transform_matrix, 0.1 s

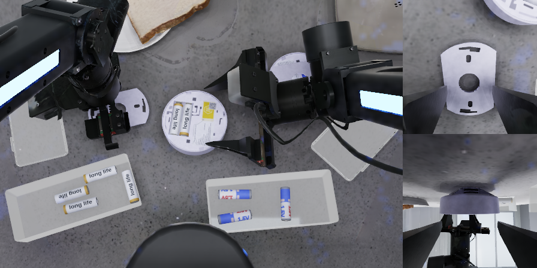R 396 -24 59, -1 91 -42, -100 -1 1, 82. L 425 131 17, 0 -1 -100, -98 -19 0, 54. Camera 158 -4 719, 30 0 -95, -2 -100 0
right matrix: -0.003 -1.000 -0.011 0.396 -0.418 -0.008 0.908 -0.024 -0.908 0.007 -0.418 0.059; gripper: 0.082
left matrix: 0.186 -0.983 0.000 0.425 -0.983 -0.186 -0.011 0.131 0.010 0.002 -1.000 0.017; gripper: 0.054

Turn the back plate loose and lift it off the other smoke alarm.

right matrix: -0.004 -1.000 -0.008 0.396 -0.427 -0.006 0.904 -0.024 -0.904 0.007 -0.427 0.058
left matrix: 0.181 -0.983 -0.001 0.423 -0.983 -0.181 -0.008 0.132 0.008 0.002 -1.000 0.010; gripper: 0.043
